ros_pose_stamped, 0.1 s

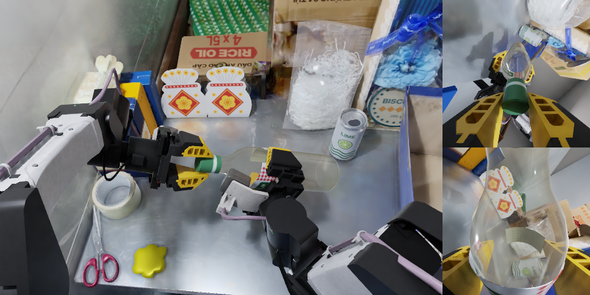R 363 -3 134, 97 21 -10, 18 -42 89, 74. L 327 103 193, 11 -91 -40, 58 -27 77, 32. Camera 0 11 696, 58 10 -81, 7 -99 -8
right_pose: {position: {x: 0.3630, y: -0.0027, z: 0.1341}, orientation: {x: 0.585, y: 0.453, z: 0.607, w: 0.289}}
right_gripper: {position: 0.0743}
left_pose: {position: {x: 0.3272, y: 0.1034, z: 0.1926}, orientation: {x: 0.786, y: 0.285, z: -0.126, w: 0.535}}
left_gripper: {position: 0.0324}

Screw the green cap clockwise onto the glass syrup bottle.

right_pose: {position: {x: 0.3651, y: -0.0078, z: 0.1370}, orientation: {x: 0.587, y: 0.447, z: 0.604, w: 0.301}}
right_gripper: {position: 0.0334}
left_pose: {position: {x: 0.3338, y: 0.1081, z: 0.1996}, orientation: {x: 0.792, y: 0.270, z: -0.104, w: 0.538}}
left_gripper: {position: 0.0000}
